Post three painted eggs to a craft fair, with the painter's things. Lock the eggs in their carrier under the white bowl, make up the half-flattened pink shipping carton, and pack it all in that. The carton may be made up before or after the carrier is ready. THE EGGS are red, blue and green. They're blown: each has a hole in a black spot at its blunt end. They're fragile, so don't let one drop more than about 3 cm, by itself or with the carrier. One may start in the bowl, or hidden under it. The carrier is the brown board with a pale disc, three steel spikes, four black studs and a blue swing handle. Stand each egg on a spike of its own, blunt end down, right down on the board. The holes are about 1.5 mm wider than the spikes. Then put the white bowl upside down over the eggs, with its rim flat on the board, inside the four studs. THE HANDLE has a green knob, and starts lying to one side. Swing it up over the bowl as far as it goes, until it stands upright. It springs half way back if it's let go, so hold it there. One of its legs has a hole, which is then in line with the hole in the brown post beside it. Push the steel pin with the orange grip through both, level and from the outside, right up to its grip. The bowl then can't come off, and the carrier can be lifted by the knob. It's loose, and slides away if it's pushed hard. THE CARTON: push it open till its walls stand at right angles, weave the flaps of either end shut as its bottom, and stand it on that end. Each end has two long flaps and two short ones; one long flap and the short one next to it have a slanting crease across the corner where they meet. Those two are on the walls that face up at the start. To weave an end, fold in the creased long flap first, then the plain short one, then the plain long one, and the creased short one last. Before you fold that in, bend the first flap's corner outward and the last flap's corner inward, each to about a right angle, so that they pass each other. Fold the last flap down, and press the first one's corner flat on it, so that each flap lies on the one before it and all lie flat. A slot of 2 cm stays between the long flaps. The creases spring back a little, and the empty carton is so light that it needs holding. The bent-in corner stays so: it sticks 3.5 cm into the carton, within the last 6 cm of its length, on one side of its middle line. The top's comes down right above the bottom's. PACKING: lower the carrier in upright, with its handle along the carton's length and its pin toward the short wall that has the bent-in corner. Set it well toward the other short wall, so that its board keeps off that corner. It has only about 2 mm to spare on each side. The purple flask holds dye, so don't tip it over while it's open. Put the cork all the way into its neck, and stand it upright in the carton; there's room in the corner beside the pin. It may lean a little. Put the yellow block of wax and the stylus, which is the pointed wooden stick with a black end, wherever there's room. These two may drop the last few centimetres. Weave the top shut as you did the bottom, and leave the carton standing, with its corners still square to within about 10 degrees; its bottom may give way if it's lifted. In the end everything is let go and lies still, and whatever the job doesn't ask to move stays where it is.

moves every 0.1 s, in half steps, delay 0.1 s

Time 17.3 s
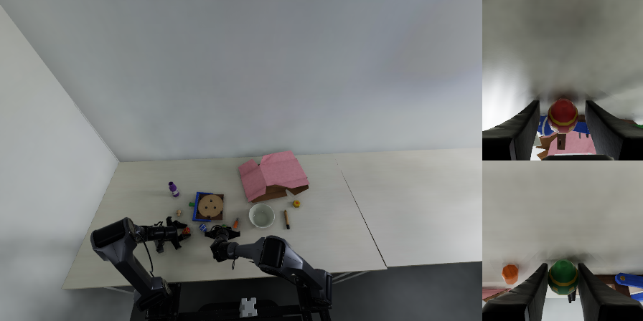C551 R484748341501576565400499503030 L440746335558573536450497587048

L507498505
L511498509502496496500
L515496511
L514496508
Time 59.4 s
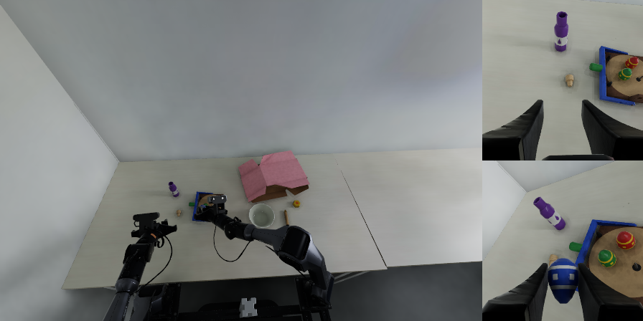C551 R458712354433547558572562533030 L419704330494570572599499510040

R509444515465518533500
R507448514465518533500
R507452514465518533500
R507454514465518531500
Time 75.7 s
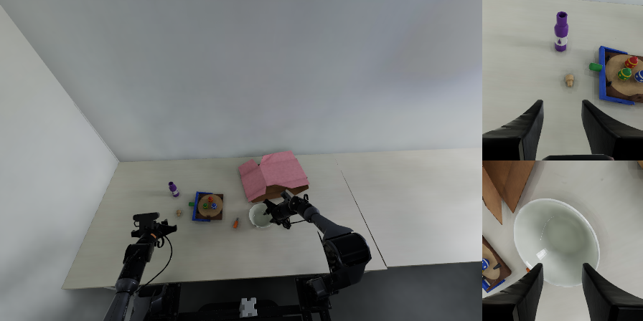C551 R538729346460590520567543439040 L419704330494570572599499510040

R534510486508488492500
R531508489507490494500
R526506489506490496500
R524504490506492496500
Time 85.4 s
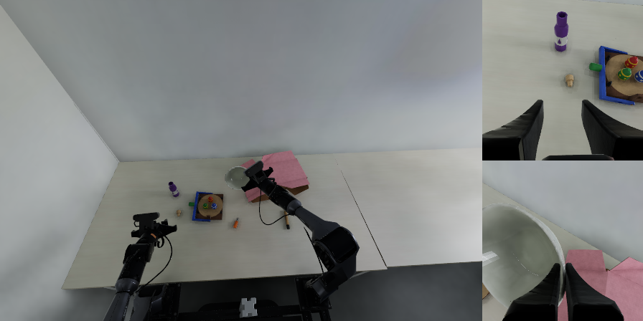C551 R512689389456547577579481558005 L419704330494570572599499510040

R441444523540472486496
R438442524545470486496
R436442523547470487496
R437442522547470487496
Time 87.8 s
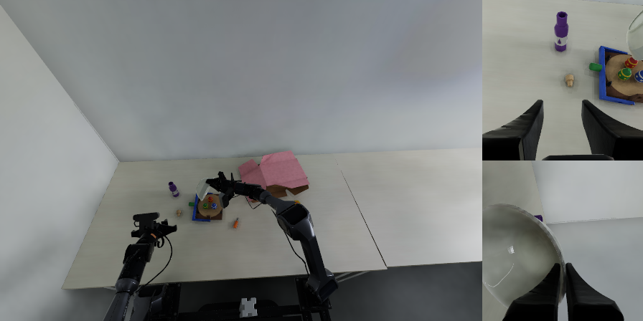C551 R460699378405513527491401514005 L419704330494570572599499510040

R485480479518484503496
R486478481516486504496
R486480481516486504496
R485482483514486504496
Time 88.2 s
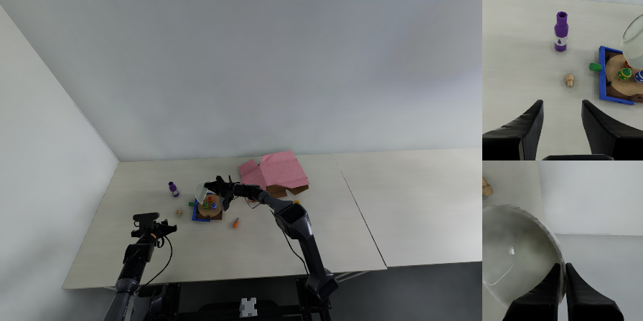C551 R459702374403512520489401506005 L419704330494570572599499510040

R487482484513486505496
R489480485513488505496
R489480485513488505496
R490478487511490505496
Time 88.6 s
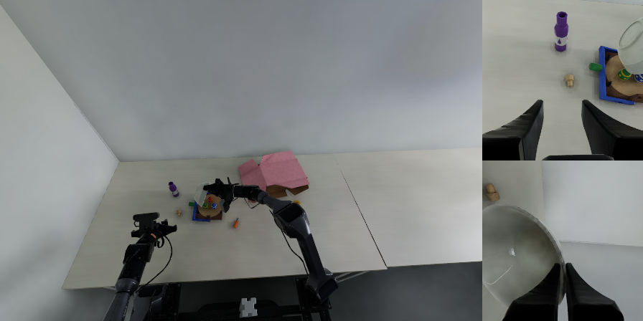C551 R457704372402512515488401501005 L419704330494570572599499510040

R490474492509492504496
R492472494507494505496
R493470497507496505496
R494468498506496507496
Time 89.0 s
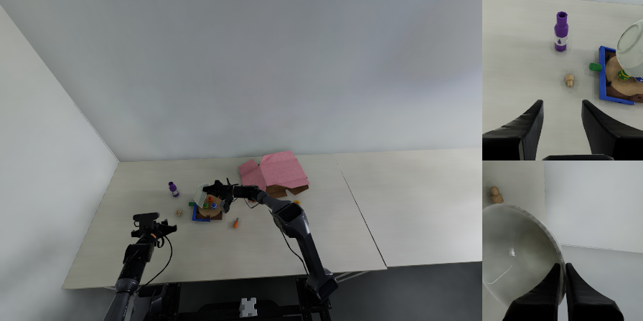C551 R457705370402512512487401498005 L419704330494570572599499510040

R494468498506498507496
R494468498504498506496
R494468498504498506496
R496470498504498506496
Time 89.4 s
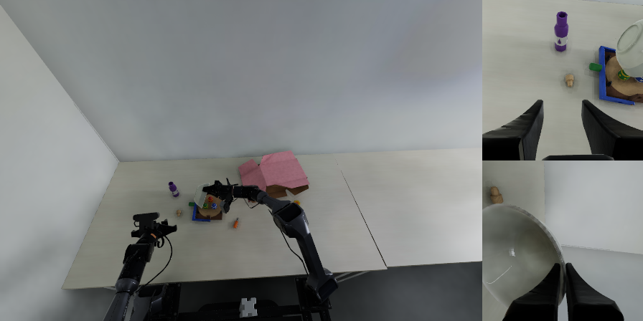C551 R457705370401512512487401497005 L419704330494570572599499510040

R496470500504498506496
R496470500504498506496
R496468498502498505496
R496468498502498505496
R496470498502498505496
R494470498502498505496
R494470498502498505496
R496468500502498505496
R496468500504498506496
R496468500502498505496
R496470498504498506496
R494468498504498506496
R494468498504498506496
R496470498502498505496
R496468500502498505496
R496468500502498505496
R496470500502498505496
R482470497504498506496
R469470496504498506496
R467482495504498506496
R472494499
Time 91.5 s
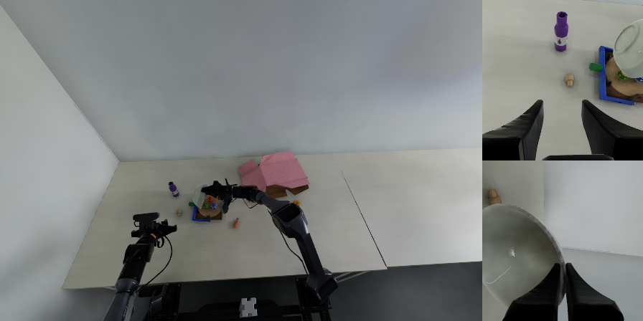C551 R454705369401512511488401496005 L419704330494570572599499510040

R484506507
R492510510
R497508512503504503496
R498500510504502506496
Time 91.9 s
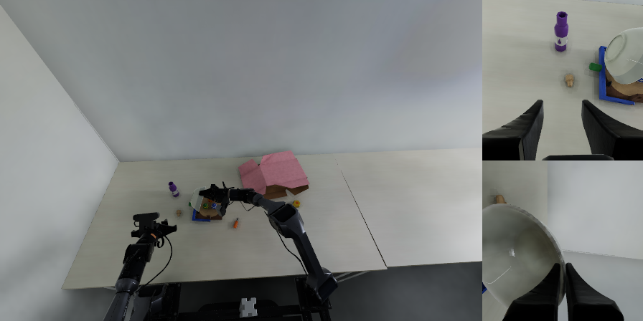C551 R452711368401512510487401497005 L419704330494570572599499510040

R497494507504502506496
R498486506504500506496
R498482504503500508496
R499488502502500505496
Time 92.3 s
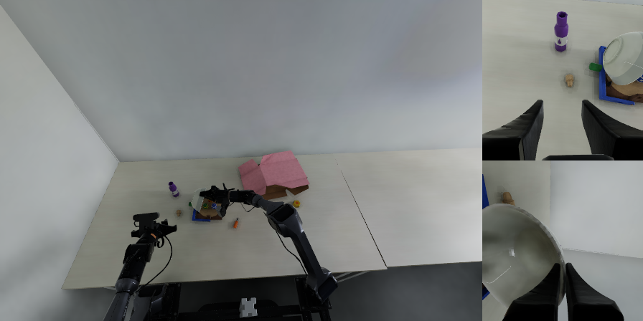C551 R452714369401512511488401496005 L419704330494570572599499510040

R501494503
R501498503
R503500503
hold
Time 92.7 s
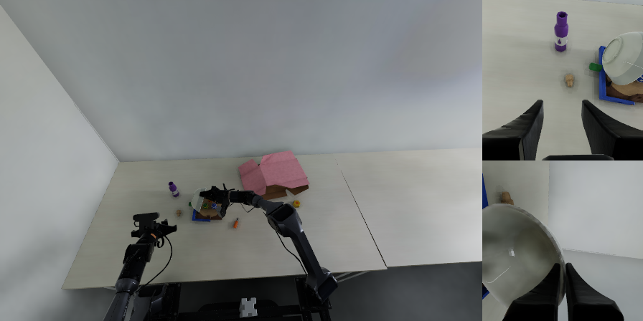C551 R452714368401510511489401495005 L419704330494570572599499510040

R502498505
R502498505
R502498505
R500498504
R502498505
R500498504
R500498504
R500498504
R500498504
R501498503
R501498503
R501498503
R501498503
R501500503
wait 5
R508508501493500501514
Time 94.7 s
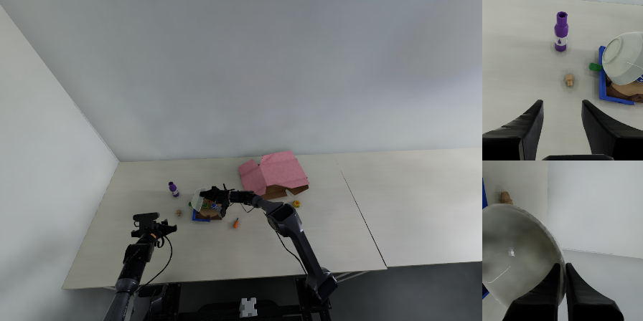C551 R452714368401510511490401495005 L419704330494570572599499510040

R514516497488502502513
R521522496486502496509
R526520494489502491500
R518516492492500488500
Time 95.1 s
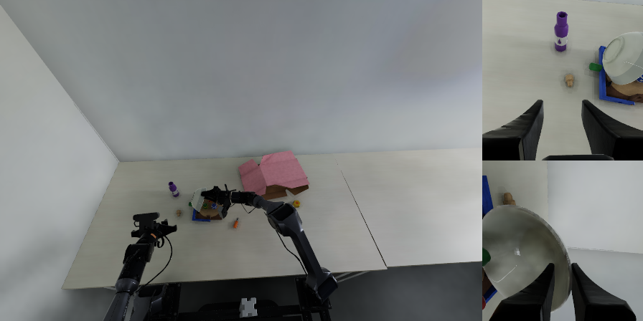C551 R455715369401510512490400501017 L419704330494570572599499510040

R519516491494500482500
R518516492498500480500
R522516494498500478500
R517514496499500482500
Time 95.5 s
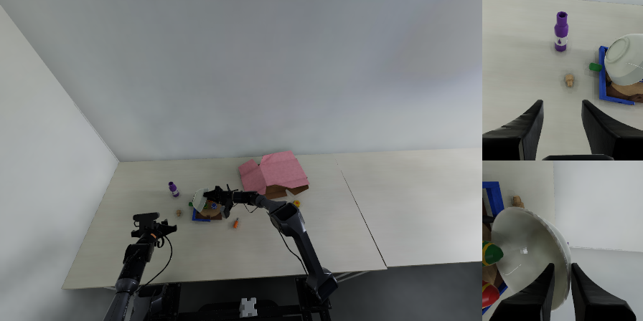C551 R458716368402517511484401503017 L419704330494570572599499510040

R517514496499500482500
R518512494498500480500
R519512495499500476500
R519512495498500478500
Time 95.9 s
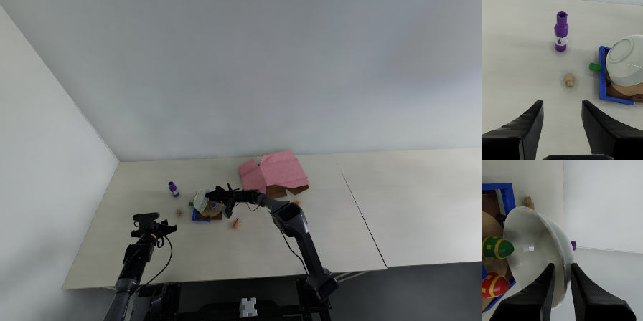C551 R460717368403523511477403504017 L419704330494570572599499510040

R514508497500502485500
R508506497499502491500
R503504497
R503504497
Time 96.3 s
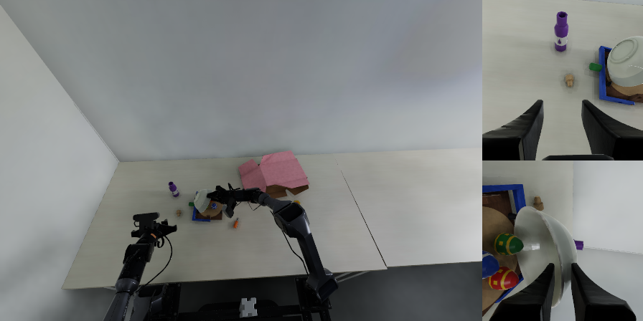C551 R461718368405529511471404505017 L419704330494570572599499510040

R503504497
R503502497
R503502497
R503504497
R503502497
R503504497
R503504497
R503502497
R503504497
R502502496
R502502496
R503502499
R503502499
R503502497
R502504496
R502502496
R503502499
R503502499
R502502496
R502502496
R503502497
R510508498504500502500
R516514498504500506500
R514512497504500506500
R513510495503498508500
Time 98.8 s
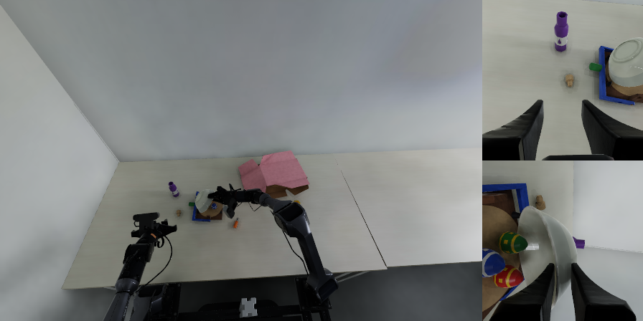C551 R463720368405528512473404504017 L419704330494570572599499510040

R511510494502498510500
R512510492502498512500
R514512493502498512500
R514512493502498512500
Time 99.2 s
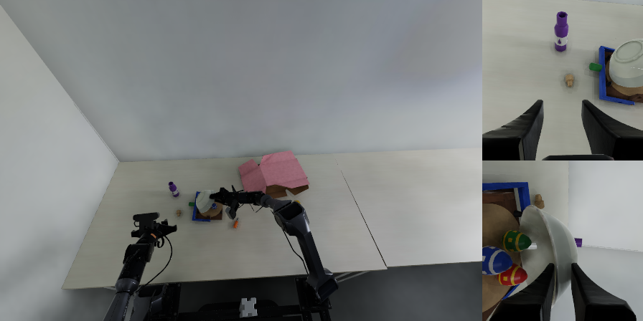C551 R465721368403523512478403504017 L419704330494570572599499510040

R514514493501498513500
R509510493501498509500
R505506493
R503504493
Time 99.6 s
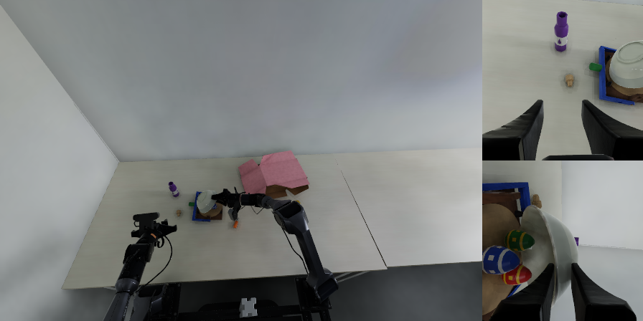C551 R466722368402516512484401503017 L419704330494570572599499510040

R501504492
R500504494
R500504494
R500504494
R500504494
R500502494
R500504494
R500502494
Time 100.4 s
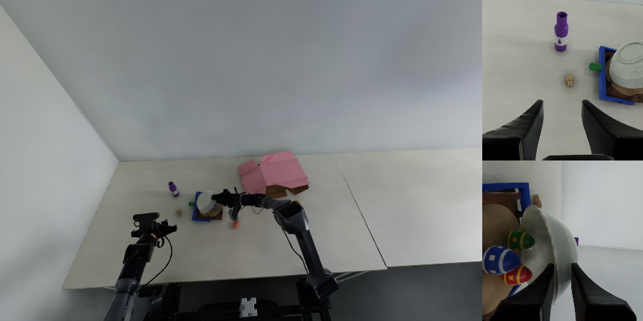C551 R466722368402516512484401503017 L419704330494570572599499510040

R500502494
R500502494
R500502496
R500502496
R500502496
R500502496
R500502496
R500502496
R500502496
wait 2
R500504500498500484533
R501508503497498471533
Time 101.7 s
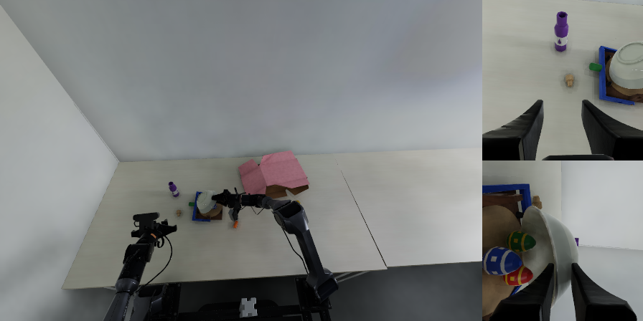C551 R467723367402517511484401503024 L419704330494570572599499510040

R503512508497500464519
R502504512500500470500
R498494514503502477500
R496492516504502484500
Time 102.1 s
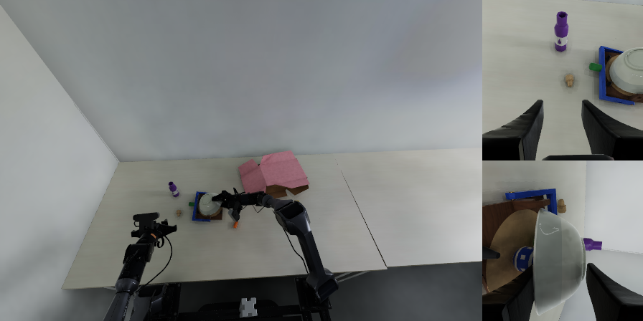C551 R469729366407535509466406507049 L419704330494570572599499510040

R495490517505502487500
R495492517505502487500
R495492517505502489500
R496492516505502493500
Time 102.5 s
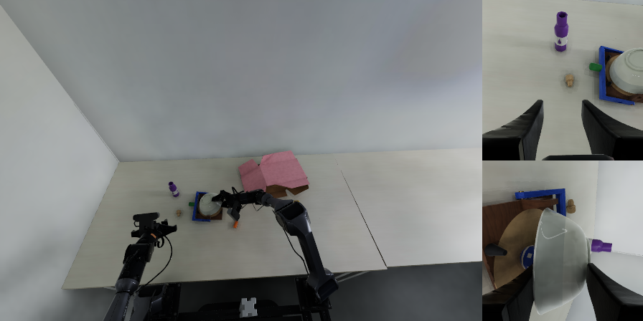C551 R469730366410542508459409508050 L419704330494570572599499510040

R496492516506502496500
R498494516506504496500
R498494514506504496500
R498494516505504498500
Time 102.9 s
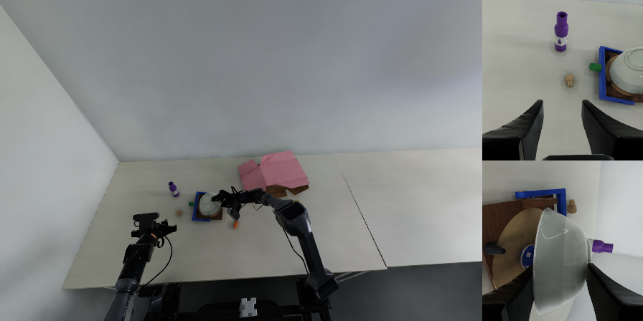C551 R469730367410543508457410508050 L419704330494570572599499510040

R496494514505504498500
R498494514505504498500
R498494514505502498500
R498494514505502498500
R496494514505504498500
R496494514505504498500
R496494514505504498500
R496494514505504498500
R498494514505504498500
R498494514505504498500
R496494514
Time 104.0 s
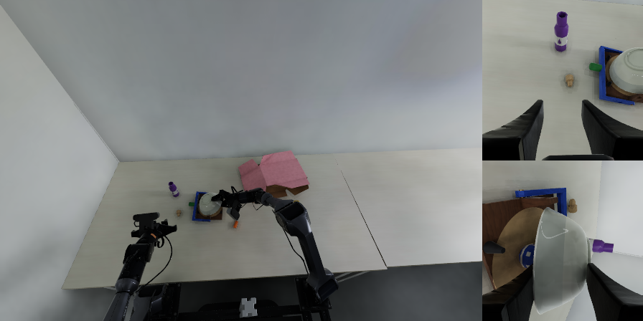C551 R468730367410544508457410507050 L419704330494570572599499510040

R497494512
R499494513
R499494513
R499494513
R499494513
R499494513
R498496510
R499496508
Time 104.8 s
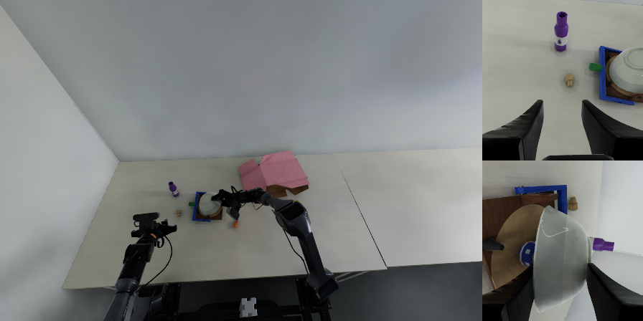C551 R468730368411544510456410506050 L419704330494570572599499510040

R498496504
R499496502
R499496502
R499496502
R493502501499500493524
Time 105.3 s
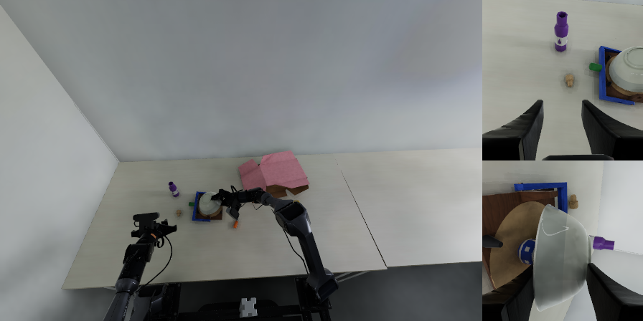C551 R468730368411545510456411506050 L419704330494570572599499510040

R488508502498500484524
R489512500498498484512
R493514497498498488500
R495516496499498493500
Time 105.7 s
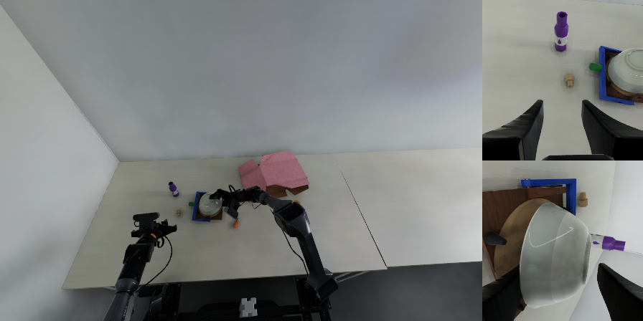C551 R468733369416553511448415507073 L419704330494570572599499510040

R498520495498498495500
R506514496
R515506495
R518498494
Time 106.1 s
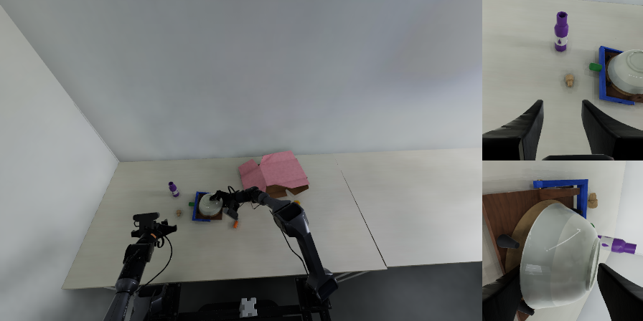C551 R468736369417555511445417507073 L419704330494570572599499510040

R521498491
R520494493
R521494491
R521494491
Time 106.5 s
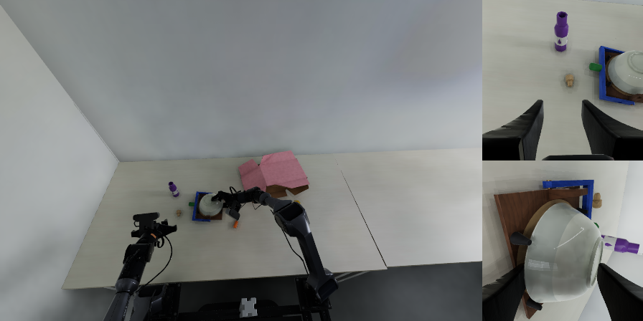C551 R471737369418556511444417507073 L419704330494570572599499510040

R521492491
R515492491
R508492492
R503490493498496506500
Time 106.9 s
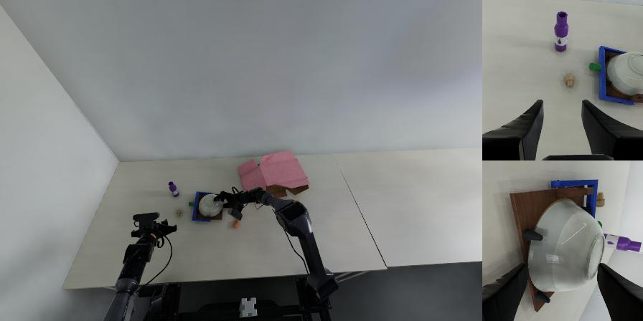C551 R474737369418557511444418507073 L419704330494570572599499510040

R499488491498496506500
R499488491498496506500
R499488491498496506500
R499488491498496506500
R499488491498496506500
R500490494
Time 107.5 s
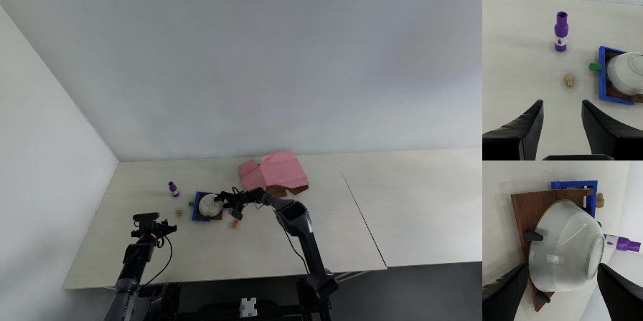C551 R474737368418556510445417507073 L419704330494570572599499510040

R502494496
hold
hold
hold
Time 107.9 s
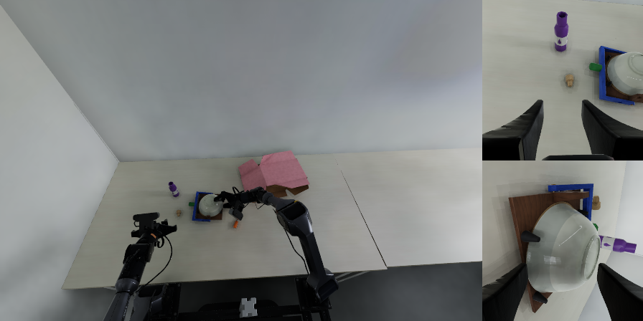C551 R474736368417555509445416506073 L419704330494570572599499510040

hold
R521478496497502501486 L502516516490500498500
R542456492495504502486 L502532531478500495500
R553446492495506502493 L502538542474500496500
R545460491484512507500 L505548552467498495500
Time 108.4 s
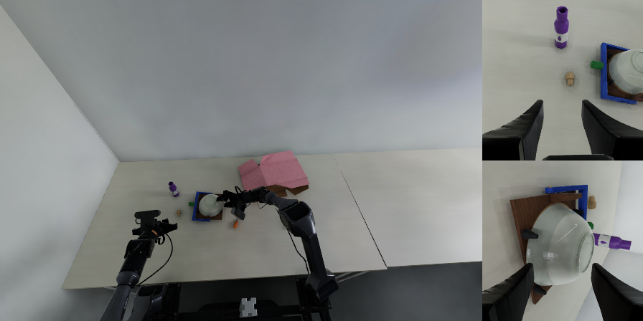C551 R479730367416554510447416509060 L419707334494575566599499511040

R535480484475520509500 L505556556462498493500
R519496484477516508500 L507544542472498495500
R514496486474520511500 L507548542469500496500
R516492487470522514500 L509552547466500494500
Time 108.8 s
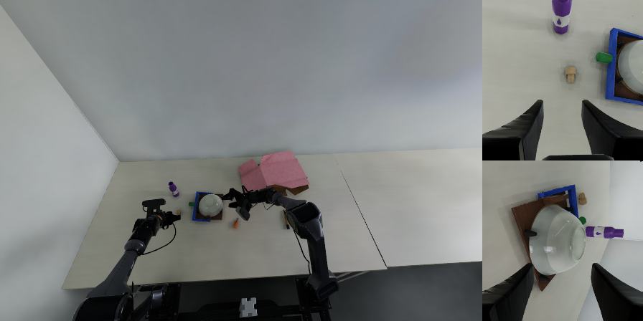C551 R483727365415552512451415521060 L419715340495585553599498512040

R512494492476520512500 L506542537470500494500
R515494491476522512500 L510546539468500493500
R515492489473524513500 L509552545464500494500
R515494491476518510500 L507544535470500494500
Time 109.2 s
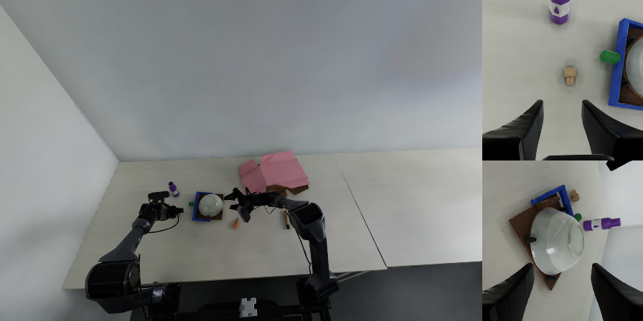C551 R486726363414548515460416538060 L419722348497593538599497513040

R515494491475520513500 L509546536467500495500
R517492490472522515500 L510552543464500494500
R513494490476518512500 L510542534470500494500
R513492490476520512500 L511546535466502494500
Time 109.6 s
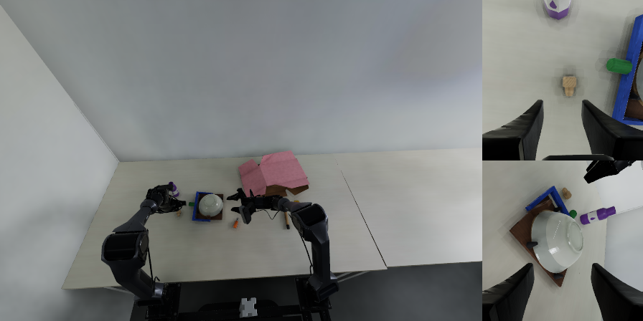C551 R489725362413545519470420553060 L419729355499598521599497515040

R516492487470524514500 L512550540462502493500
R513494490476518512500 L511540531470502494500
R515494491475520513500 L510526508480500496500
R517492490472524515500 L509510495490500498500
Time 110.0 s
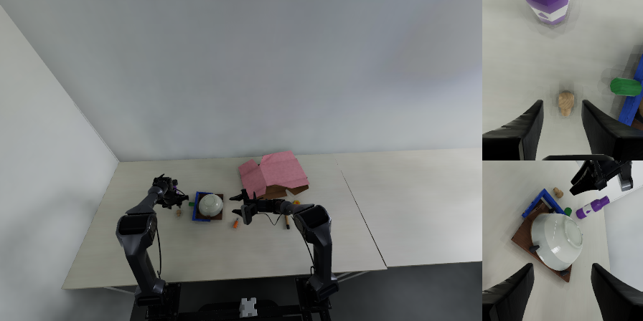C551 R491724360412542523483427567060 L420737362502600504599497515040

R521492485465528516500 L509502495
R521490485463530517500 L509502495
R521490485462530519500 L509502495
R521490485464530520500 L509502495
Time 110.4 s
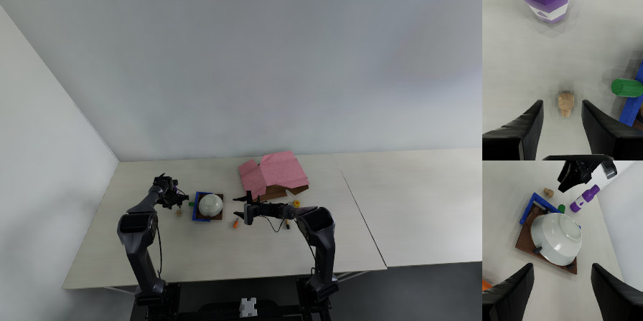C551 R495722358413540529498439579060 L420737362502600504599497515040

R522492483464530520500 L509502495
R524492484465530518500 L509502495
R522490483465530518500 L509502495
R520490482464530520500 L509502495
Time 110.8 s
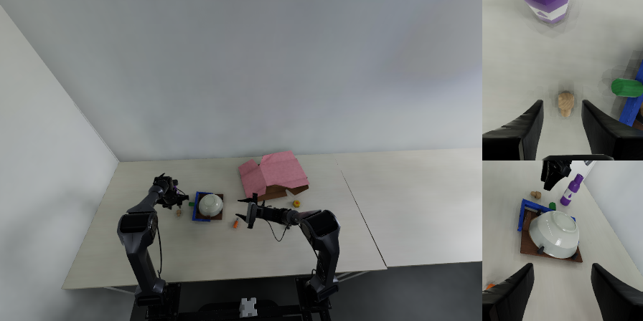C551 R500720356416538538521458588060 L420737362502600504599497515040

R518492482464528520500 L506502496
R518494482463528517500 L505502498
R517494481465526516500
R515496485470524514500
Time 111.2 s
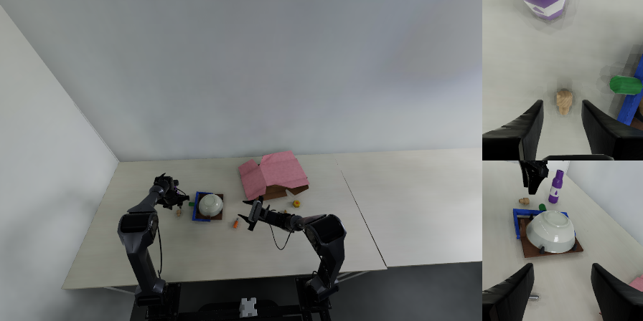C551 R504718354419537545540478589060 L420737361502600503599497515040

R514502486474520511500
R512504486475518509500
R512504486475516507500
R512504486475516507500
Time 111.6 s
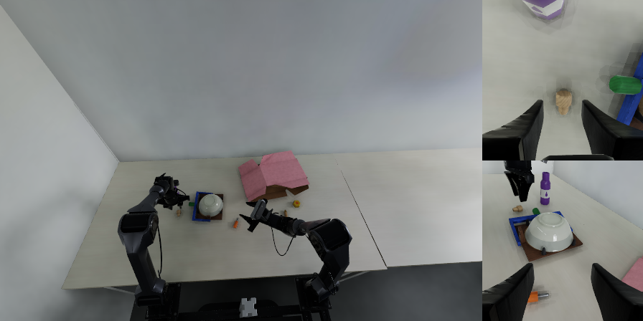C551 R506717353421538549550491586060 L421737361503600503599497515040

R509506489481512505500
R503508493486508503500
R500508494494502500500
R498508495
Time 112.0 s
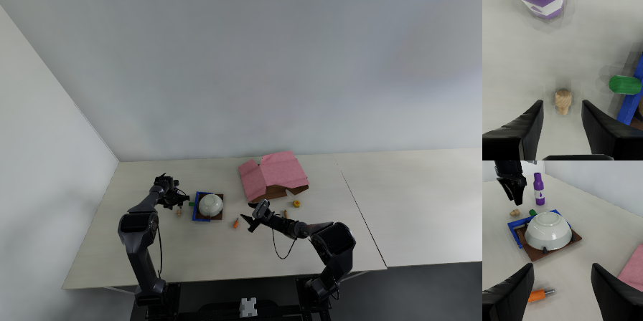C551 R508717352423539551556501583060 L421737361503600503599497515040

R498508495
R498508495
R498508495
R498508495
R497506497
R497506497
R497506497
R497506497
R497506497
R499506497
R499506497
R499506497
R499504497
R499504497
R499504497
R499504497
R499504497
R499504497
hold
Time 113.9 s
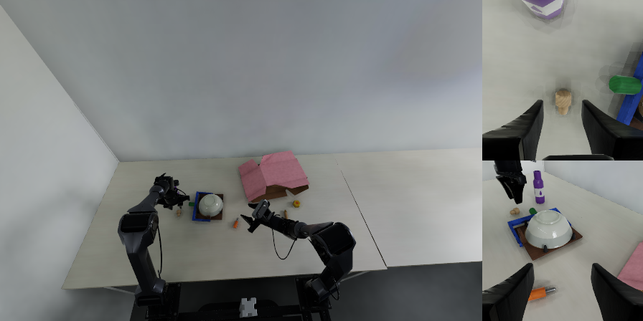C551 R508717352424540551556501583060 L421737361503600503599497515040

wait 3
L502518501
L503532499
L504540500
L503532499
L502528501
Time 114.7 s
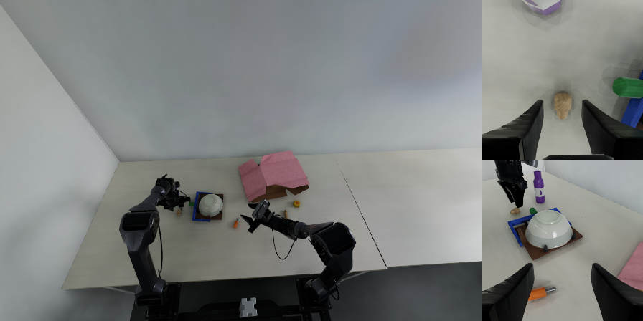C551 R508717352424540551556501583060 L421741361503600501599497515040

L500526500
L500526500
L501524498
L500522500
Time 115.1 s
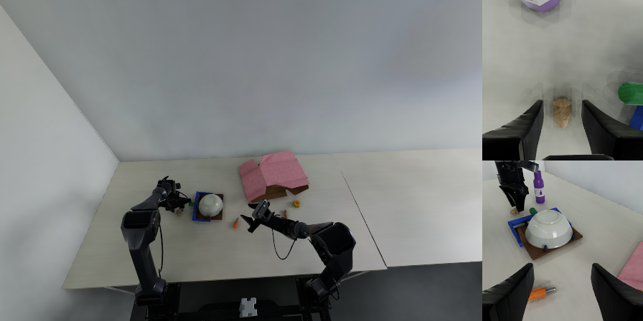C551 R508717352424540551556501583060 L421744361503600502599497515040

L500522500
L500522500
L501516498
L501510498
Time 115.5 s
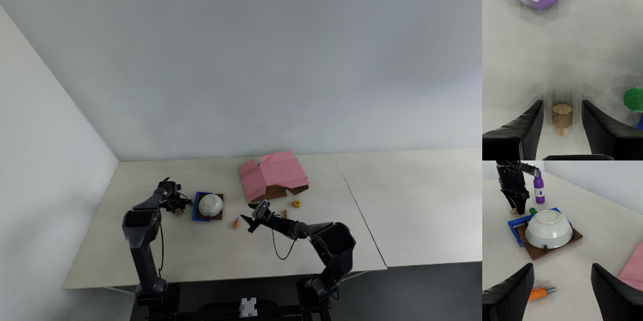C551 R508717352424540551556501583060 L421747361503600502599497515040

L501506498
L500506500
L501506498
L499504497
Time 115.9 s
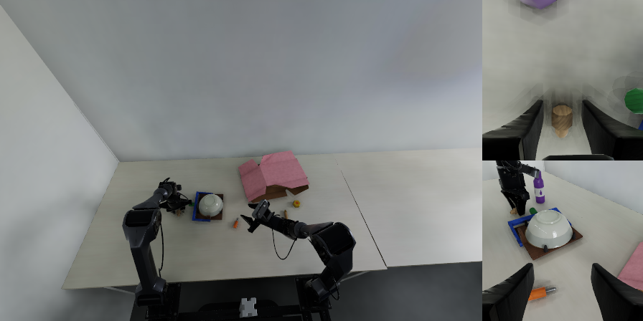C551 R508717352424540551556501583060 L422748361503600502599497515040

hold
hold
L500502500500502500495
L500502500500502500495
